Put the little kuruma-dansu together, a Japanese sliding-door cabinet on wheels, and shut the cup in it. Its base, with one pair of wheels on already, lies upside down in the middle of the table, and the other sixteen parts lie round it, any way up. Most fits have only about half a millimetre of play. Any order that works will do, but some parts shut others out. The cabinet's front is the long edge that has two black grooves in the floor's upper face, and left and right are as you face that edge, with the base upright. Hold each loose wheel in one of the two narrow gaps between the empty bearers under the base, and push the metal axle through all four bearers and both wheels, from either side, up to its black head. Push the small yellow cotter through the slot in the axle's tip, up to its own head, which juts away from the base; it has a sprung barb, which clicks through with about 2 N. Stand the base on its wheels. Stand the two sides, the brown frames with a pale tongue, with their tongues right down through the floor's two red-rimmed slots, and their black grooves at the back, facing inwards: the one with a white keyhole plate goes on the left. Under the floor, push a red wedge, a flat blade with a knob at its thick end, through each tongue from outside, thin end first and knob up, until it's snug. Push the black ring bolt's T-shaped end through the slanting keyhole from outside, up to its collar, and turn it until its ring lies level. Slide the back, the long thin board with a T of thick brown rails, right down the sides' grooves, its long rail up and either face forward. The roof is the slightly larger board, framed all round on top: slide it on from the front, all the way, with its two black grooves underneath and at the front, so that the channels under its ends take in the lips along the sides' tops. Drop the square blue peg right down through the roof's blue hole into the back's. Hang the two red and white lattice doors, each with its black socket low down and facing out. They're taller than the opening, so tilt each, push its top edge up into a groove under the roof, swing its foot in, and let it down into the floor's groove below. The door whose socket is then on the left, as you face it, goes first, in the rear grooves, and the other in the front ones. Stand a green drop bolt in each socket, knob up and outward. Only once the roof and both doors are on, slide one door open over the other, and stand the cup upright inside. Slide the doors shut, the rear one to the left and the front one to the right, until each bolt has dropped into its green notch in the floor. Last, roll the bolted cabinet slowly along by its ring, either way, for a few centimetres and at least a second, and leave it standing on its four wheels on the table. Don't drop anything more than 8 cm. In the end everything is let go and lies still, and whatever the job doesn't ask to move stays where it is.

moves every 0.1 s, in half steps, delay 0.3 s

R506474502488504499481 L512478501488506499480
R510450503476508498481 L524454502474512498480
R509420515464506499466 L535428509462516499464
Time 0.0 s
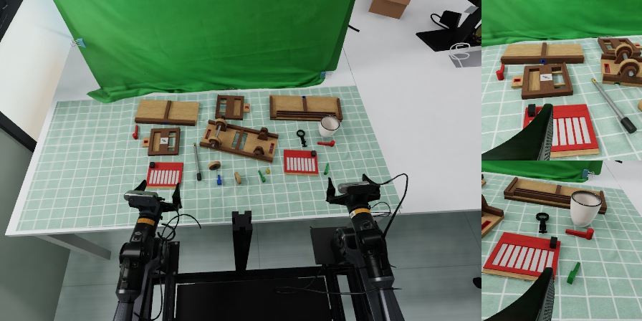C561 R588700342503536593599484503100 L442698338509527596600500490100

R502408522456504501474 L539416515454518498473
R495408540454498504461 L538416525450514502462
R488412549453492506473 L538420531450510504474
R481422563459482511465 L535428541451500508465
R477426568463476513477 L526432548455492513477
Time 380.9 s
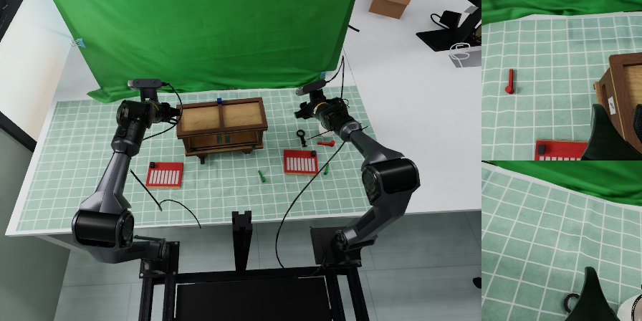C561 R566697410496574567596484524039 L439671382499578562600502500026

R502588446437516507500 L482532420510524495500
R499584456449512508500 L492530427514522495500
R502554472470506504500 L499528438522518498500
R505526484484502501500 L502526446526516498500
R507506492494502500500 L507516466518512497500
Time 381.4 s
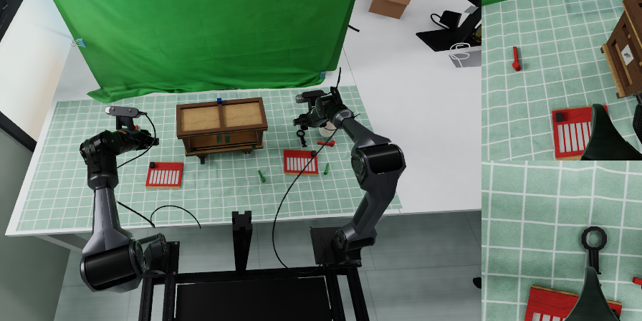C561 R567713401498595532599497515039 L430676366509576564599499487026

R508500495 L509506487510508499500
R508500495 L510500497502504496500
R508500495 L508500499
R506500494 L508502501
R504500496 L510502501
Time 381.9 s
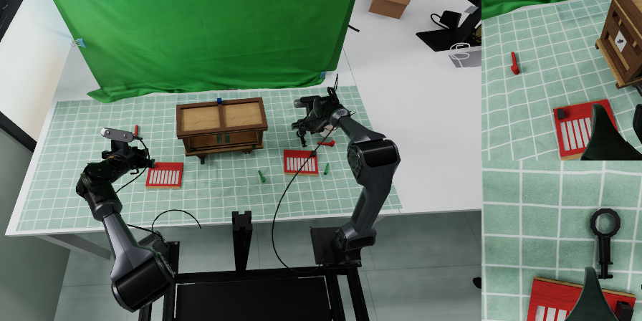C561 R567718399497597523599500513039 L429679357513567573598502480026

L508502501
L506502500
hold
hold
hold
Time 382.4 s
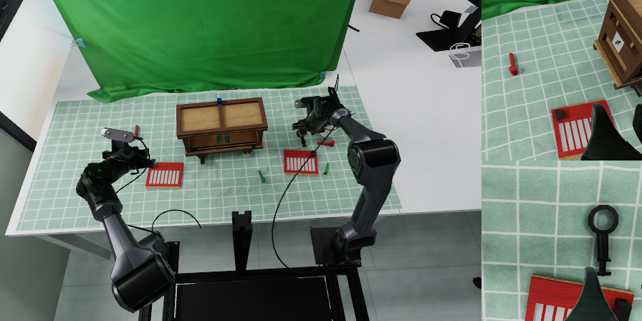C561 R567719399497598522599500513039 L430679357515567573598501480026

hold
R502516504
R501534508
R501548512
R499558514
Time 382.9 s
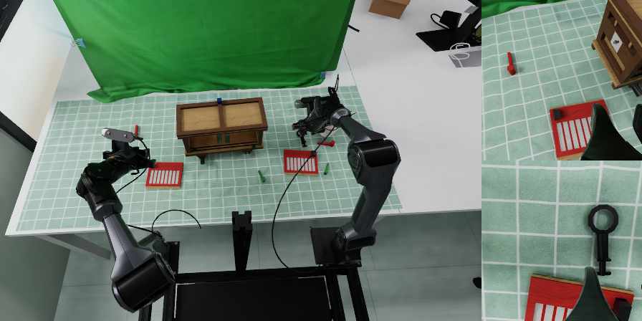C561 R567719399497598522599500513039 L430679357515567573598500480026

R499544510
R499540510
R499538510
R499538510
R502532506
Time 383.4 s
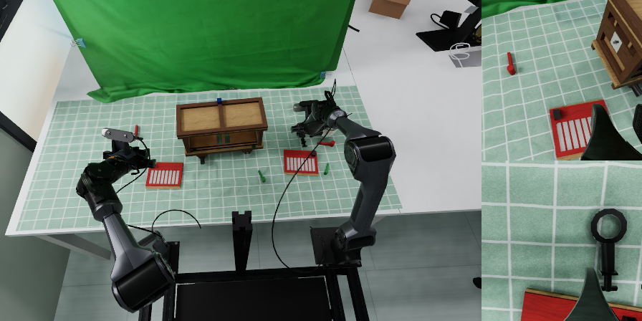C561 R567726400497598521599500513039 L430679357515567573598500480026

R502526504
R502524504
R500526504
R500524504
R500522502
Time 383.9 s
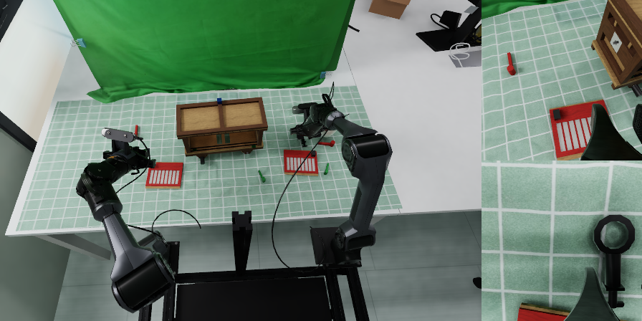C561 R567731402497598522599500513039 L430679357515567573598500480026

R500522502
R500520502
R500518502
R500514502
R500512500
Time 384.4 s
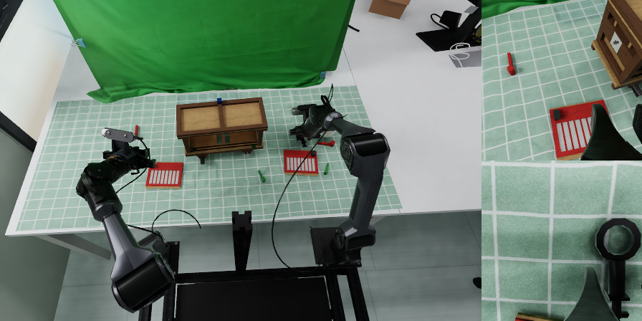C561 R567734402497598522599500513039 L430679357515567573598500480026

R500510500
R500510502
R500510500
R500508500
R500504500
